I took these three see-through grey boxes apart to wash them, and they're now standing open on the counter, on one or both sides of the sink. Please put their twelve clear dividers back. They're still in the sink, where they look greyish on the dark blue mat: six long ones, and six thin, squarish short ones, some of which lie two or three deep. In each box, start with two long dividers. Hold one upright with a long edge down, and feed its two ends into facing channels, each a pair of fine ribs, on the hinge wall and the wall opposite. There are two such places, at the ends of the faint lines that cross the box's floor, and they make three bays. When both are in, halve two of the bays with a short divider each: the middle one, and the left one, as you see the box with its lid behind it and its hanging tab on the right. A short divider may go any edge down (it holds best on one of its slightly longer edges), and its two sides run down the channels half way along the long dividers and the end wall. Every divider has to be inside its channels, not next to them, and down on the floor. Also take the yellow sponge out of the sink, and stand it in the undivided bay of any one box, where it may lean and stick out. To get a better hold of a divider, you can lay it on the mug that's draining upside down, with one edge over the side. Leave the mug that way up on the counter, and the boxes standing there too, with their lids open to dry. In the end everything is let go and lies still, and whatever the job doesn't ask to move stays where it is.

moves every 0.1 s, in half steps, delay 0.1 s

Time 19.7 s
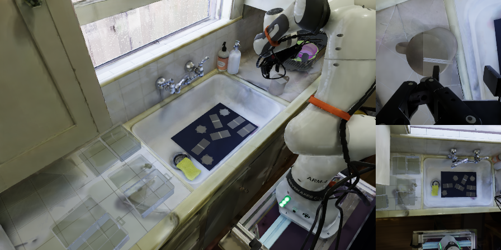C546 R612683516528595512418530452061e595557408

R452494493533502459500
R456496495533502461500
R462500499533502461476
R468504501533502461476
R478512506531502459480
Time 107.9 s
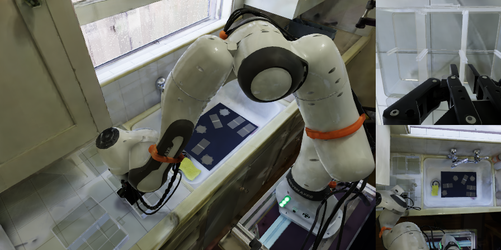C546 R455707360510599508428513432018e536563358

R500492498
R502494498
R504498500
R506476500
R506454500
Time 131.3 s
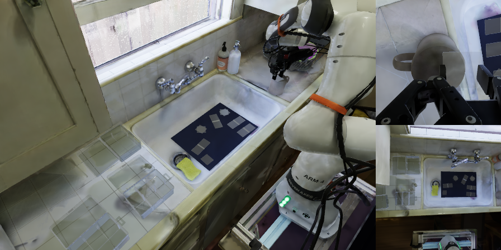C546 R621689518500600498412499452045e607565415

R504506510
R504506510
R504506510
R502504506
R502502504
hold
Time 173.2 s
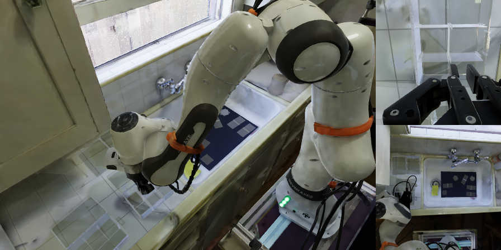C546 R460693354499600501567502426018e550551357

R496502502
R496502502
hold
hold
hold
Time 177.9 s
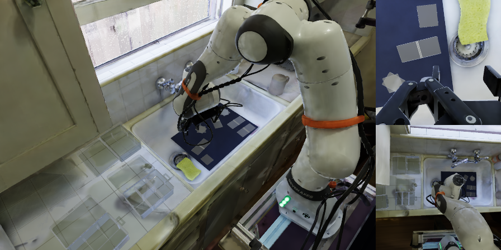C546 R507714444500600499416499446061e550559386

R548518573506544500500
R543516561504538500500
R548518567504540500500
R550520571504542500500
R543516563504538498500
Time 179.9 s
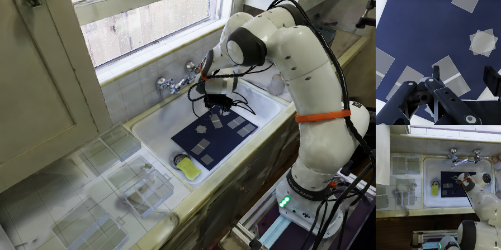C546 R541726487499600501406499535061e553576408

R552518567502540498500
R554520571502544498500
R547518561502538498500
R550518567502540498500
R556520573502544498500
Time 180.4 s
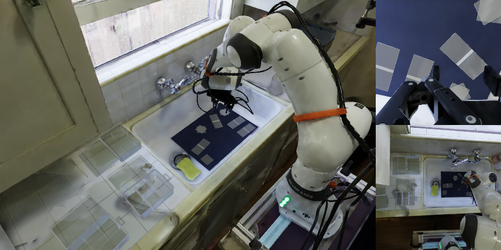C546 R549729496499600501415498553061e554582413

R549516563500538498500
R552520569500540496500
R554524573500544496500
R543522563502536496500
R537534561502532496500
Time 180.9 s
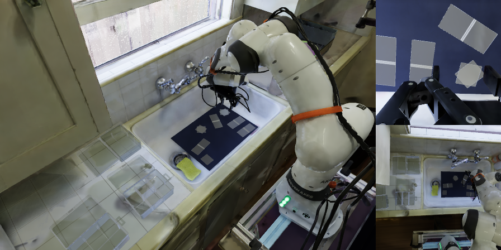C546 R558732508499600501432499573061e557590419

R531542555502528498500
R525542551502526498500
R519542542502520496500
R513540536502514496500
R507534530502510496500
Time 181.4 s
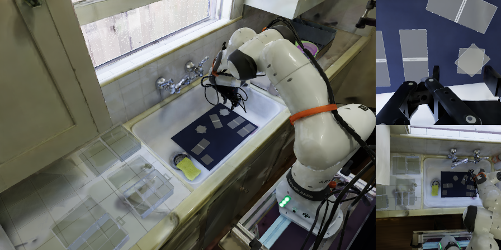C546 R561738514499600502440498580061e558598423

R503530526502508498500
R504524522500508498500
R506520520500508498500
R506518520500506498500
R506518518502506498500
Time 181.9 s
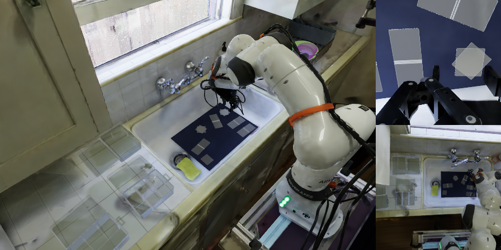C546 R561744517500600501442499582061e558605424

R508514516502506498500
R508510514502506498500
R506504512502506498500
R506500510
R506498510
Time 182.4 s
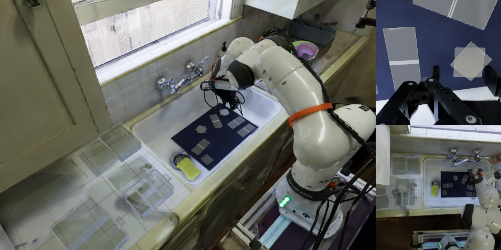C546 R561746518500600502443499582061e559607425

R506498508
R506500506
R506500504
R506500502
R506500502
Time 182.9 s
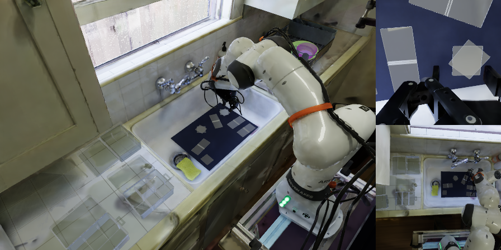C546 R561746519500600502445498583061e559608425

R504500502
hold
hold
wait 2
R496514506500498498495
R492528514500498500495
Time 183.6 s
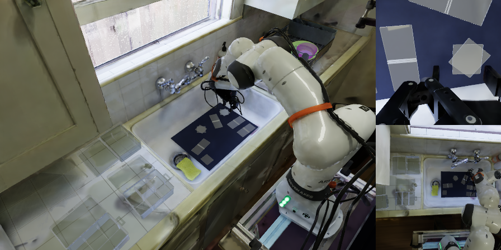C546 R562746519501600502445498583059e559609425

R492528512
R492536514
R492536514
R492530516
R490528512
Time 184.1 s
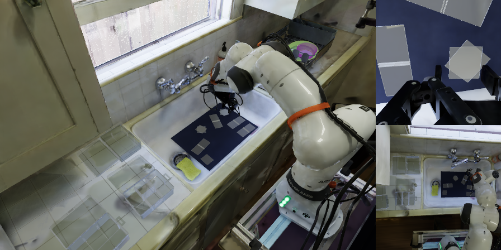C546 R561751521502600503444498583056e559614426

R490524510
R490522508
R492516506
R492514504
R494514502
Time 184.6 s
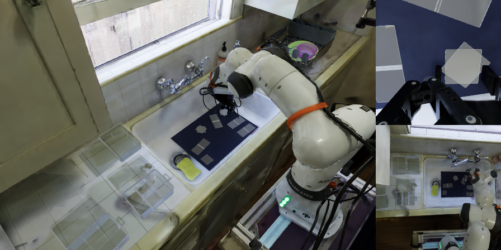C546 R560755522502600503444498583056e560619426

R494514502
R494514500
R494512500
R494508498
R494504498
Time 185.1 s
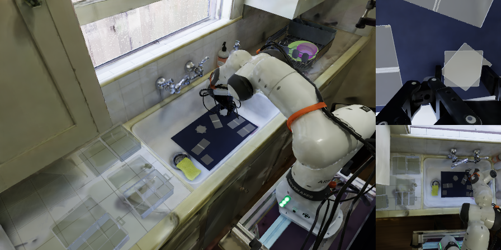C546 R560757523502600504444498583056e561621426

R494500498
R494500498
R494500498
R494500498
R496500498
hold
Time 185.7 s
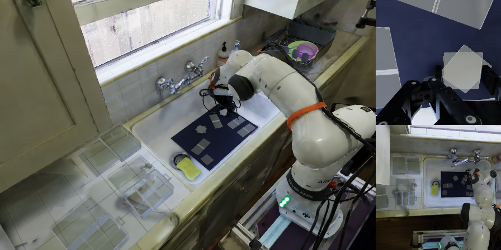C546 R559758523501600503444498583056e561622427

hold
R498502498
R500506498
R500506500
R500506500
R500506500500498498460
R502506500500498498460
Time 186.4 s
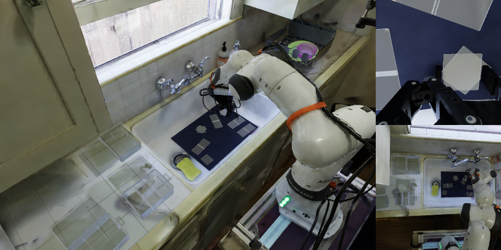C546 R559758523500600502444498583052e562622427

R502506500500500498460
R504510496500500498460
R504510496500500498460
R504510496500500498460
R504510496
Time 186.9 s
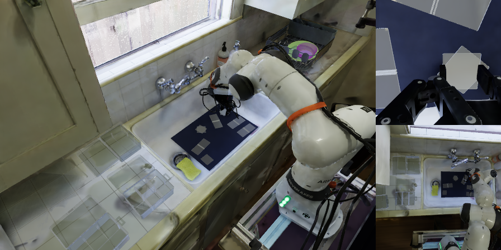C546 R559757523500600502444498583045e562619427

R504510496
R504510496
R504510496
R504510496
R504510496
R504510496
R504510496
R504510496
R504510496
R504510496
R504510496
R506488492
R510468488
R525436475
R539402461
R545364453
R543334447
R529362449
R539364447
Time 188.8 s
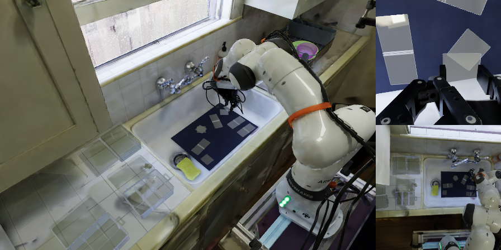C546 R565741522501600503445498584045e561607426

R555370447498498500490
R583368452
R601362456498500502490
R609358456496500504490
R607358456496502504490
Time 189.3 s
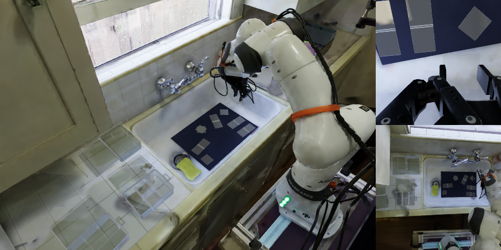C546 R579722519503600503447499585045e564589422

R605360458496502506490
R601362458496500506490
R597366460496500506490
R597368460496500508490
R595370462498500508490
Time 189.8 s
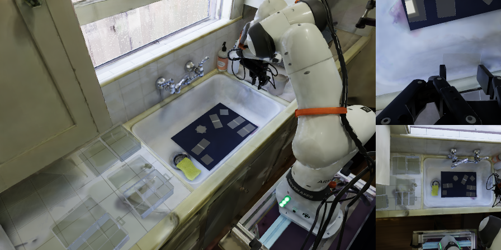C546 R601700518504600501450501586045e572574418

R595372464498500508490
R589396466500500508490
R585420468500500508490
R575444470500498508490
R569470474498498506490
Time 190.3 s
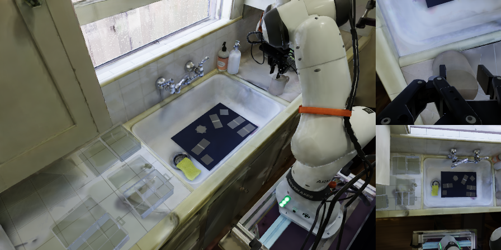C546 R618684516503600500453501588045e580566415

R557484477498496506490
R546492485500496504490
R536492491500496504490
R526494495502496504490
R512500502502494504490
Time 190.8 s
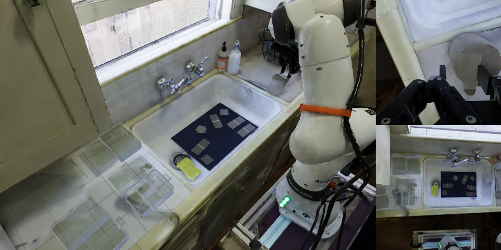C546 R631682513502600499454502589045e585566415

R502506506502494504490
R494510510502494504490
R492512514502496504490
R492514514502496504490
R494514516502496504490
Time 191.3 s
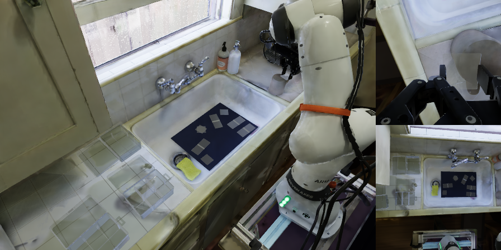C546 R631685514502600498453503588045e585567417

R494508514504498506490
R494502512504498506490
R494496510504498506490
R494492508504498506490
R492492508504498506490
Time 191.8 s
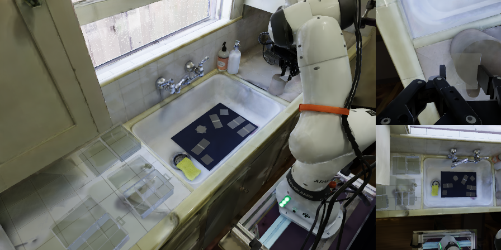C546 R632687515503600498453503588045e585569418

R492492506504498506490
R492494504504498506490
R494494500
R496496498
R496496498
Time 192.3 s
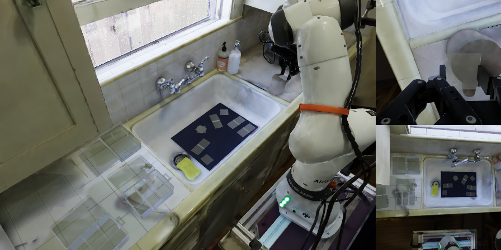C546 R631686516501600499452501588045e585569418

R496496498
R496494498
R498494498
R498496496
R500498496
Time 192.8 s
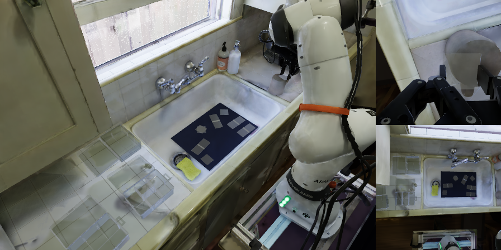C546 R631686516500600500452500588045e586569418

R500500494
R500502494
R500502494
R498502494
R500500496
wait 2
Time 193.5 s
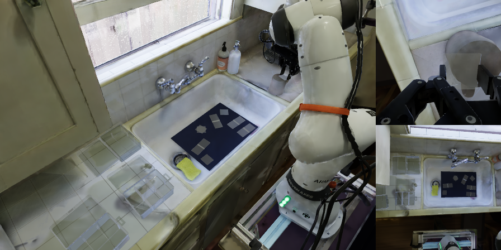C546 R630686516500600500452500588045e586568418

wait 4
R500506502
R500512504
R500518508
R502516508
R504520508
R508526508
R508524508
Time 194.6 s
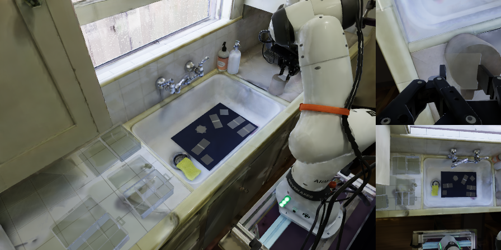C546 R629686515499600499452500588045e586568418

R510522510
R510518512
R510516514
R510514514
R510514514
R510514514
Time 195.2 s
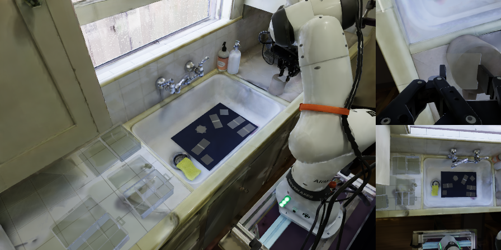C546 R630688515499600499452501588045e586569418

R506510514
R504506512
R502502510
R500498508
R500496504
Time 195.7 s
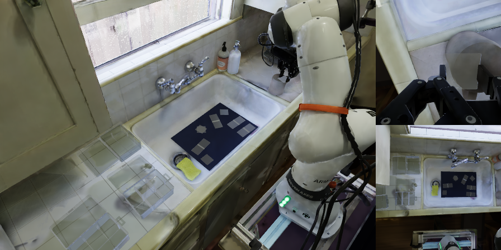C546 R630690516500600499452501588045e586570419

hold
hold
R498500496
R498500496
R498500496
R498500496
R498500496
R498500496
R498500496
R498500496
R498500496
R498500496
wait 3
R500500498
R500504498
hold
hold
R500502500500500500516
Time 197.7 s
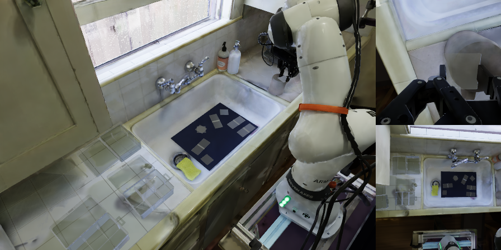C546 R630690517500600499452500588045e586571419

R500502500500500500516
R500502500500500500516
R500500500500500500509
hold
hold
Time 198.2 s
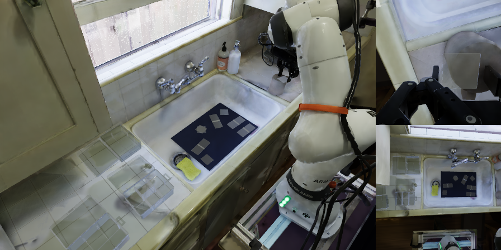C546 R630690516500600499452500588061e586570419

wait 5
R502484500
R502468498
R506450488
R512432478
R517434466508500504500
R519444454516498508500
R519466446528498515500
R517482446540500521500
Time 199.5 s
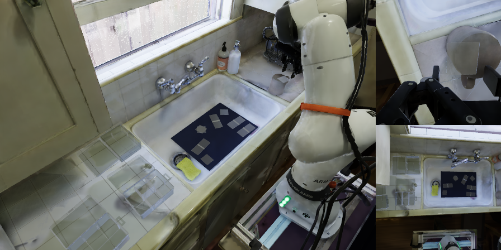C546 R634681514496600506452493587061e589564414

R517492444545500525500
R517496442547500525500
R515492442547500525500
R515488446547500523500
R515488452547500523500
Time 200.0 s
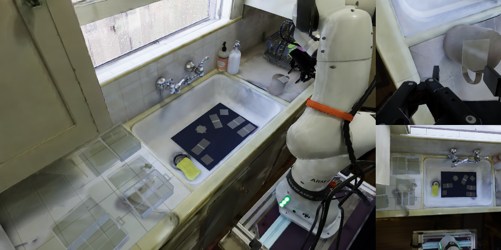C546 R638683507479592534457460581061e598556407

R515490458548500521500
R513496464548502521476
R509500468545500523476
R503504476545500523480
R502506482545500523490
